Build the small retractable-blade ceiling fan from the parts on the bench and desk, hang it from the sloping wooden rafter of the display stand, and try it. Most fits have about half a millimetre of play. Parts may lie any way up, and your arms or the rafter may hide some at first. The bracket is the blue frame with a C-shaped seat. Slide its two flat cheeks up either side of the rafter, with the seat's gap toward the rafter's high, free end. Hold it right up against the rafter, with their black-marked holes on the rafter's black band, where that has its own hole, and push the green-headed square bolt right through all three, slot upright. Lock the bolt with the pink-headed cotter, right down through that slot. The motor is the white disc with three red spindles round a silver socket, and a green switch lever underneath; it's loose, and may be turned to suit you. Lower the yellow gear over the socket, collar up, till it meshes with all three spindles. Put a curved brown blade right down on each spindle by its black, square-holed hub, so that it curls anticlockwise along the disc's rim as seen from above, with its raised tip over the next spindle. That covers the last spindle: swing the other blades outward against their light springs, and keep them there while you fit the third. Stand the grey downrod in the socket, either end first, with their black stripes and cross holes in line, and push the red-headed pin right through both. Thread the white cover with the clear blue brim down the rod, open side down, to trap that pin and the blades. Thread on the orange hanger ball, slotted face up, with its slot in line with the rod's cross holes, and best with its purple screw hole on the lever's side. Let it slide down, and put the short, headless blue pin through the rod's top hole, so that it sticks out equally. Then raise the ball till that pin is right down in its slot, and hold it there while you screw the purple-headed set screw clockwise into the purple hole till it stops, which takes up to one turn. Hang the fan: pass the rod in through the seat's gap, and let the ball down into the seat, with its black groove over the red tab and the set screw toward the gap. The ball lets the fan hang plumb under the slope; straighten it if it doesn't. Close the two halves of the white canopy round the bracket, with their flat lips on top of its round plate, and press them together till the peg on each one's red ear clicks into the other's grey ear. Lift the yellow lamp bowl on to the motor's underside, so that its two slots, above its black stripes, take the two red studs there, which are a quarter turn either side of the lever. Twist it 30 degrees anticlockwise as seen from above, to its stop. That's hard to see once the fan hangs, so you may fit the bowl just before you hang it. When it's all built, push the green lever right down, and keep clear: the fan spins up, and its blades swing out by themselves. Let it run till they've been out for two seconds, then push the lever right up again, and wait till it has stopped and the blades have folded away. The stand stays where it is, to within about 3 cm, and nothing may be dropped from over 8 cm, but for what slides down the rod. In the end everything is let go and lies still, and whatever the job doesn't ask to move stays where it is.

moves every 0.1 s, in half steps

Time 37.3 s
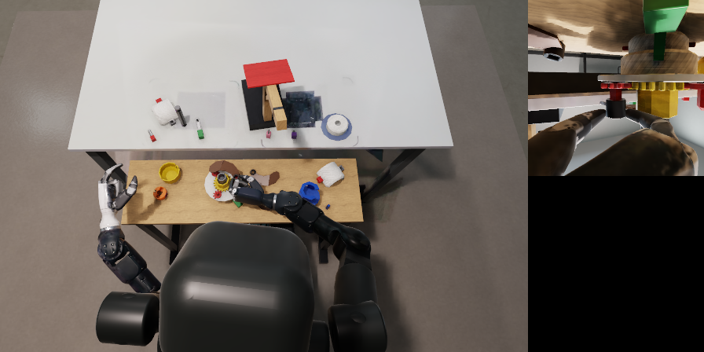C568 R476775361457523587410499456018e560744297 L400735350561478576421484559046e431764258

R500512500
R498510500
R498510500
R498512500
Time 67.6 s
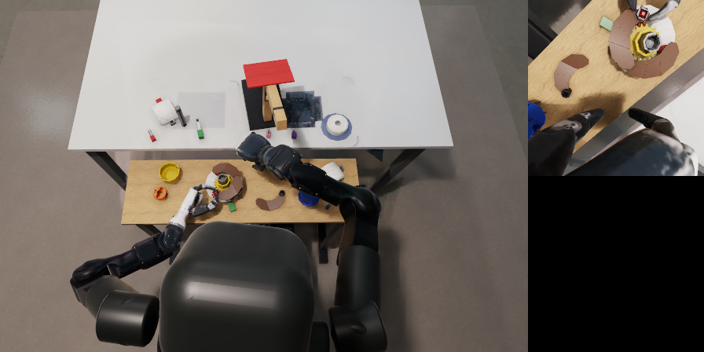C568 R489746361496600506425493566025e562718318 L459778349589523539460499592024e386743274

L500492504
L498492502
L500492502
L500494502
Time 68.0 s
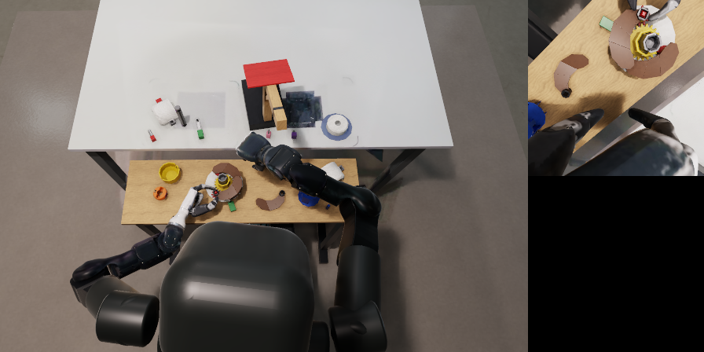C568 R489746361496600506425493566025e562719318 L459778349589523539460499592024e385743274

L500496502
hold
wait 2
R517522489506496496500 L488494495
R537542478512494493500 L475492489
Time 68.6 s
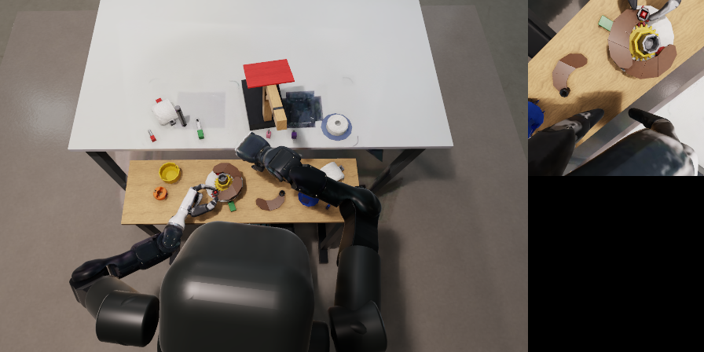C568 R489746360497599510423491564025e563720317 L458778349589522540460499592024e385743274

R546562469512492493500 L465494486
R543550480504496494500e532544460 L473498489
R541550476506494492500e530546456 L463490488502496498500
R540556468512490491500 L451480485506492494500
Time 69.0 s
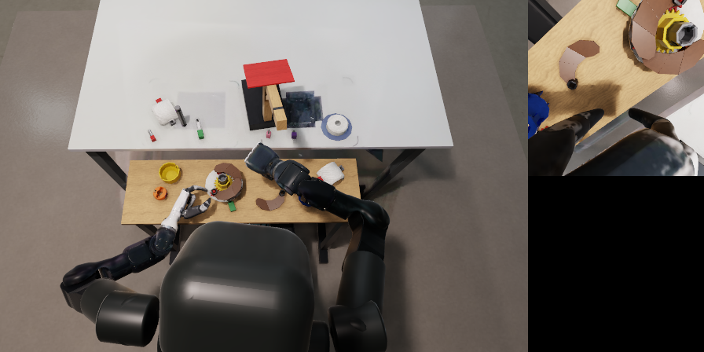C568 R496754357501598518420490559025e569726310 L452775347589520542458497591024e381740271

R546568456511486489500 L437478481508490496500
R540552470506494492500 L453490484504492498500
R541546474508494492500e532530456 L454482492506490496500e486496461
R539548474515488489500e533530450 L446468497512486493500e490498454
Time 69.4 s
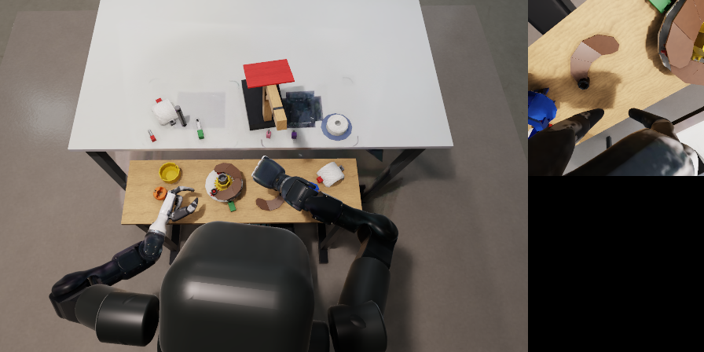C568 R502763352505596528415489552025e576731303 L442770346586514549452493587024e377738265

R542560464515486489500 L438462495514482491500
R534548470506492492500 L458482492506488494500
R535552478505494490505 L458476496506488494500
R535556486515490489505 L450462503512486491500e498502462
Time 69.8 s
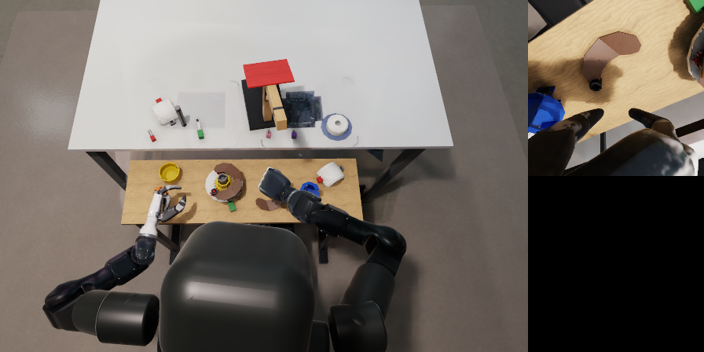C568 R508770349508592538411489545026e581735295 L432763346582505558443489582024e375737259

R541570480515488487500 L440452507515482489500e500504456
R533554480505494490500 L462476500508488494500
R522550493500496494500 L468478498506490494500
R511550509502494496500 L456464504510486491500
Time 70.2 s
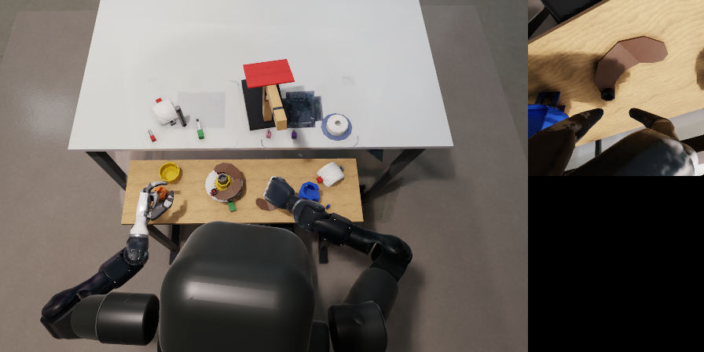C568 R512780348510589545409491539026e584737290 L424756347576496565435487575024e375737253

R513558515504496496500 L444452509513484489500e508508468
R508544506 L460470506508490494500e514516465
R502524496 L462472502506490494500
R496508494 L456468504506488492500
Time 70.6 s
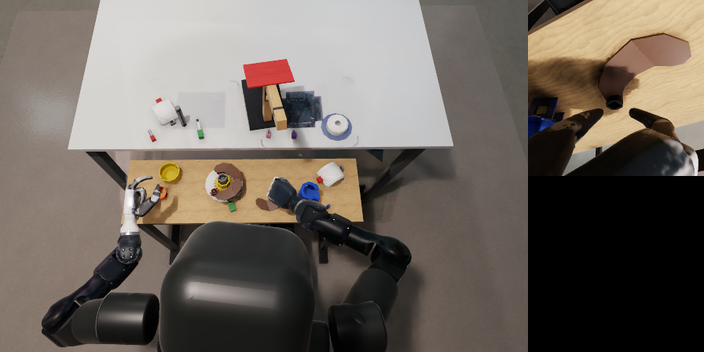C568 R515786350512588546408492539026e584738289 L415748348570488570429485568024e376738249

R498504496 L448458509510486491500e509508479
R500504496 L462468506508490496500e515514479
R500506496 L470480502504494496500
R500504496 L476486501502496496500
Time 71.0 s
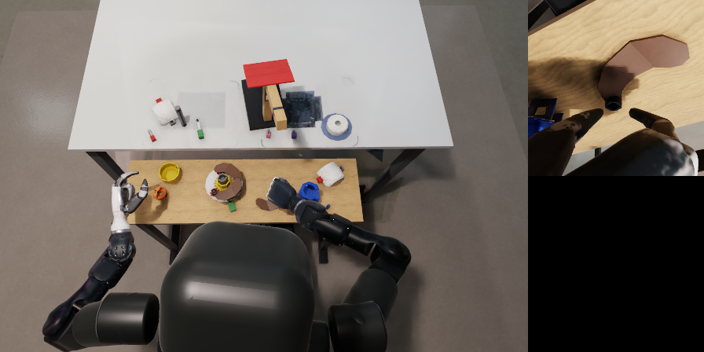C568 R515786350512588546408492539026e584738289 L407742350565482574424484563024e377739246

R500504496 L474480503502496498500e511510485
L476480503502496498500e517516483
L480488501502496496500
L488496499
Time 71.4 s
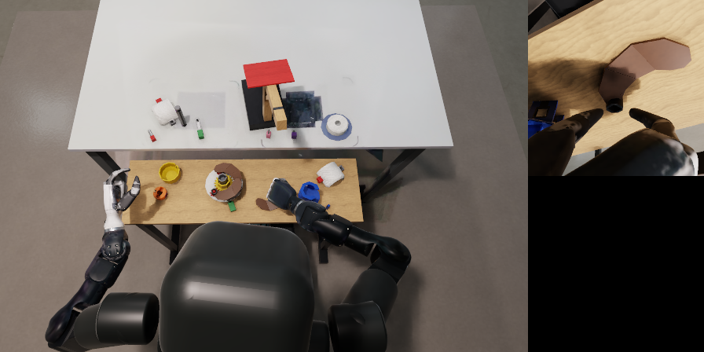C568 R515786350512588546408492539026e584738289 L403738350563479575422483561024e378741244

L490494501500498498500
L490492501e521518489
L488490503502498498500e527522487
L488492501
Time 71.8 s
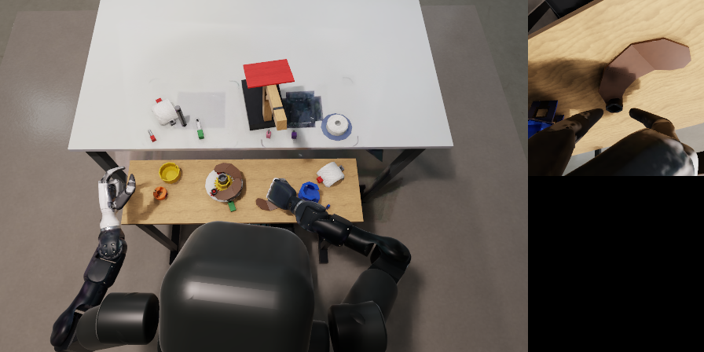C568 R515786350512588546408492538026e584738289 L400735350561478576421483559024e380742243

L496500500
hold
Le514510495
Le514510495
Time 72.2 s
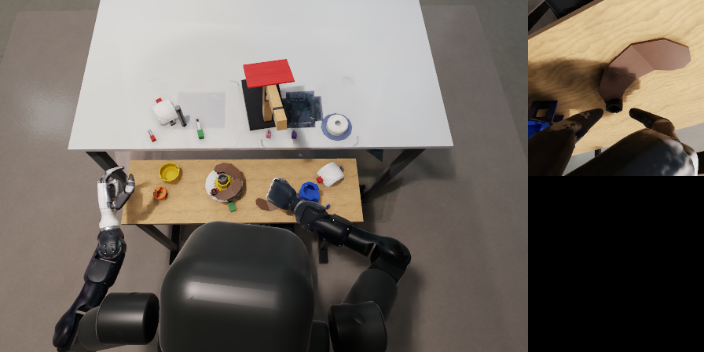C568 R515786350512588546408492538026e584738289 L399735350561478576421483559024e381743242

hold
L502504500
hold
hold
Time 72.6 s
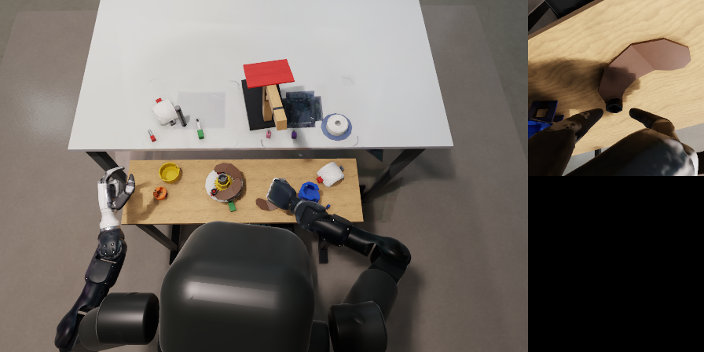C568 R515786350512588546408492538026e584738289 L400736350561478576421484559024e382744242

hold
hold
hold
R502504508
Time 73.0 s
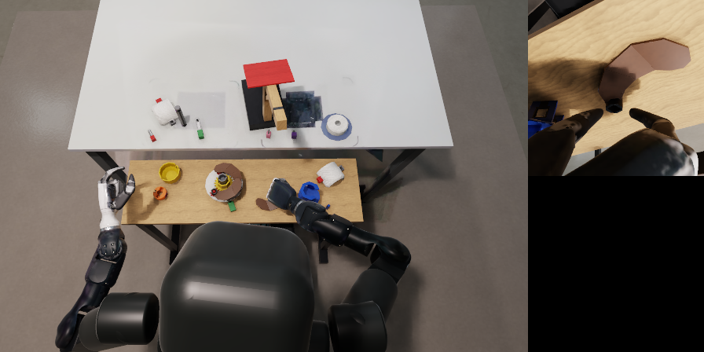C568 R515787350511588546408492538026e584738289 L400736350561478576421484559024e382744242

R505510514
R505508512
R502508508
R500508508
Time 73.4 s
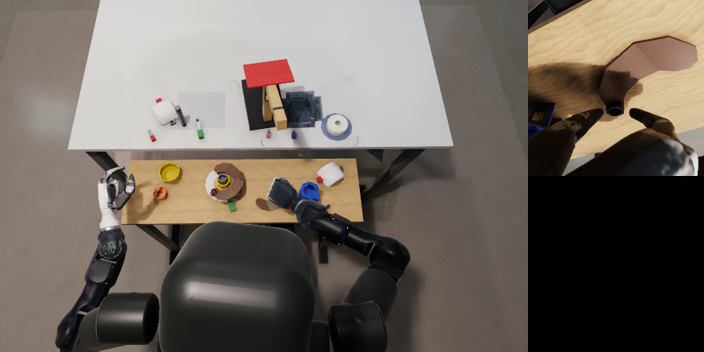C568 R515789351511588545408492538026e583738289 L400736350561478576421484559024e382744242

R500512508
R500512508
R500512508
R501512510
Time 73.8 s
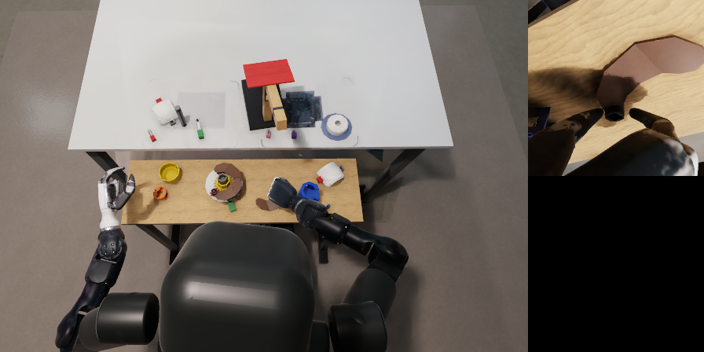C568 R516791352511588546408492538026e582739289 L400736350561478576421484559024e382744242

R500506506
hold
hold
hold
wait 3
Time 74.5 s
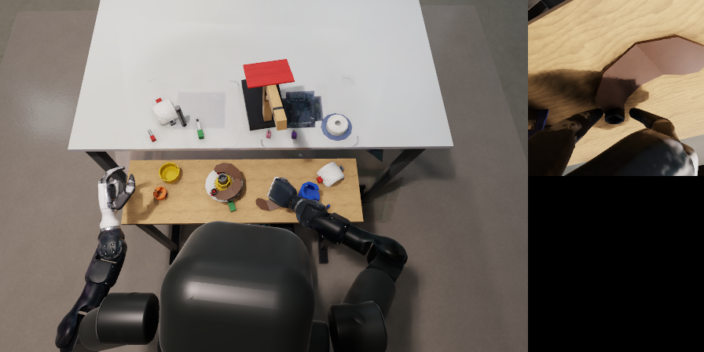C568 R516792353512588545408492539026e582739289 L400736350561478576421484559024e382744242

R502500502502500500470
R502500502502500500470
R500500500500500500486
R500500500500500500486
R500500500500500500486
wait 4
R500478500
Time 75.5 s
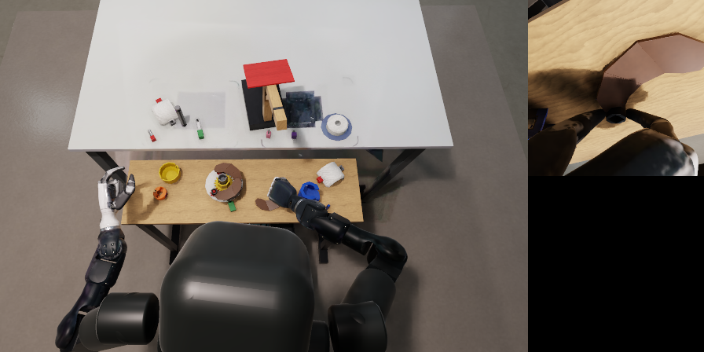C568 R515792352512588546408492538019e582738290 L400736350561478576421484559025e382744242

R500458500
R495430484493500512490
R494414470485500523490
R492418462483500527490
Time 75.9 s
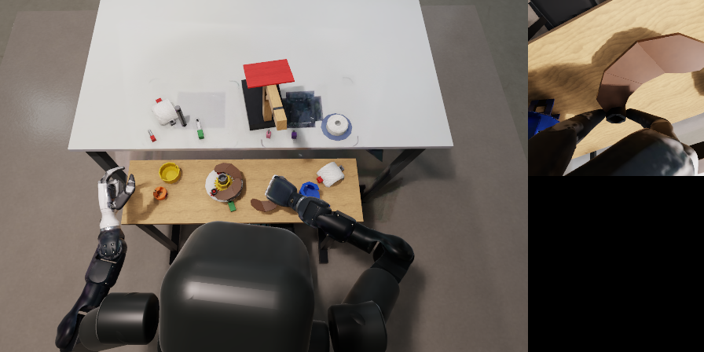C568 R511779347500592538409484538019e586736290 L400736350561478576421484559025e382744242

R492430460481500527490
R488442463479500527490
R484450465479500527490
R480460471479500527490
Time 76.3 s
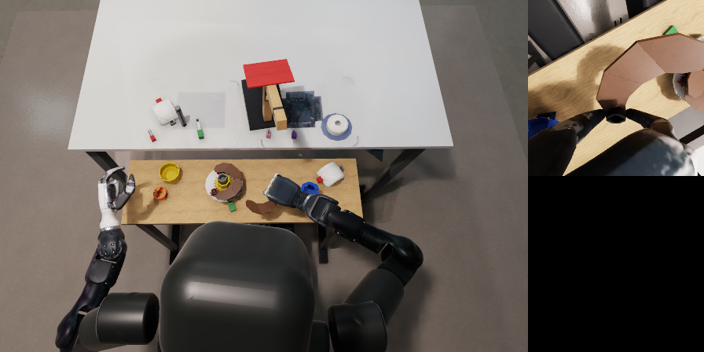C568 R507767340481595524413472542019e590733289 L400736350561478576421484559025e382744242

R479466475480500529490
R475472483480500531490
R471476488480500531490
R468484496480500529490
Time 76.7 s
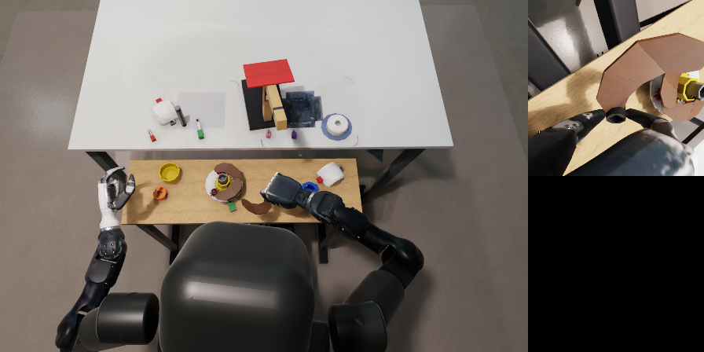C568 R502761337461592510420461547019e590734287 L400736350561478576421484559025e382744242

R466486504480500529490
R460492508478498531490
R459496512478498531490
R457500520480500531490
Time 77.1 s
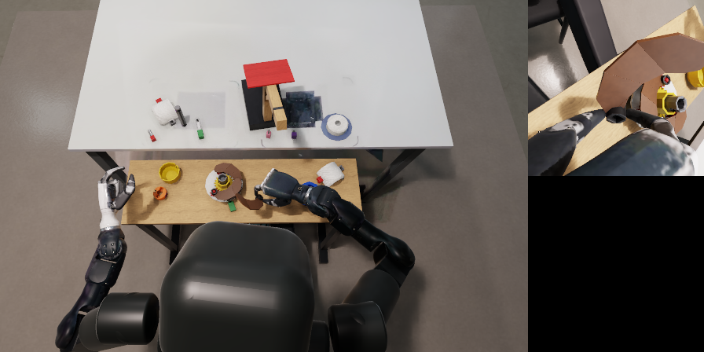C568 R495760338443582496429453553019e585737289 L400736350561478576421484559025e382744242

R457500522481500527490
R465500518485500521490e477498525
R469494516491500517490e485490527
R477492515495500510490
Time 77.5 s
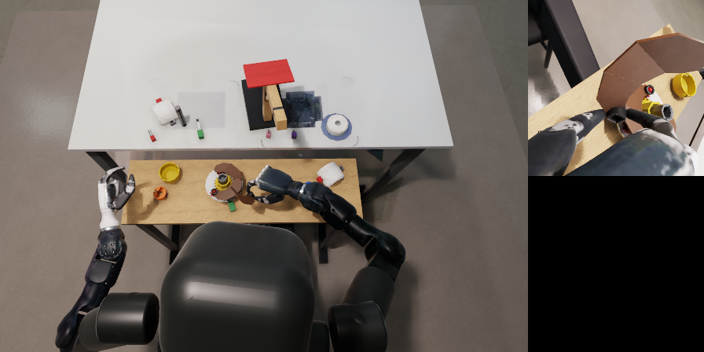C568 R489760341432573488436450558019e581738292 L400736350561478576421484559025e382744242

R481492515494500508490
R480492507496498508490
R482492507497498510490
R482492507495500510490e493490518
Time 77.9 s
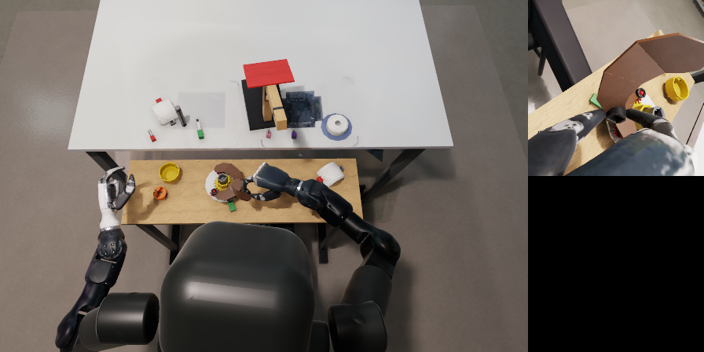C568 R486759342428568485439448560019e578738294 L400736350561478576421484559025e382744242

R482494509494500508490e493488520
R488496509
R495494510
R496494502
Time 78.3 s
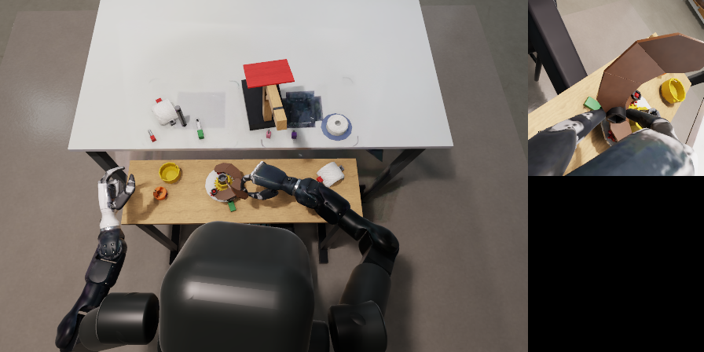C568 R484759344427567484439448560019e577737296 L400736350561478576421484559025e383744242

R498494502
R498496500
R498496500
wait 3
L528504491491504488500
L555508481481508475500
L561506475476510469500
